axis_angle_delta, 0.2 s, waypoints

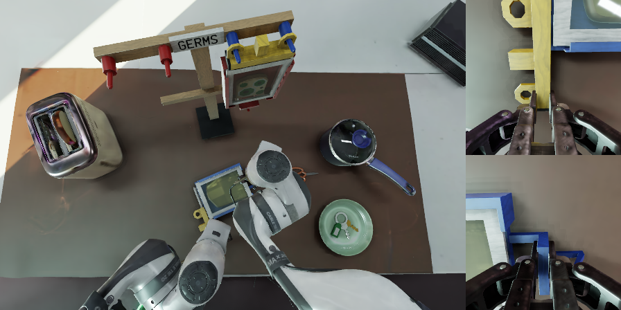R 507 -89 23, -1 1 -100, 38 -93 -1, 12. L 280 55 35, -5 -1 -100, 39 -92 -1, 18. Camera 470 4 763, 15 -2 -99, 0 -100 2

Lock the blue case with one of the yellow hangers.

right position: -0.1 0.2 -0.1; rotation: 0.01 0.56 0.83 0.4; gripper: 0.0
left position: 0.4 0.3 0.1; rotation: 0.40 -0.92 0.02 1.5; gripper: 0.0
